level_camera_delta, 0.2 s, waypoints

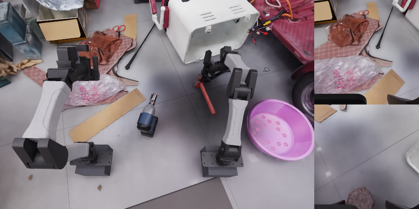R 301 909 677, -68 70 22, 28 -3 96, 74. L -303 665 494, 3 67 74, 100 -2 -3, 74. Camera 1013, 1 89 46, 100 -1 0

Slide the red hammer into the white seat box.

R493512491495501499500 L500500500
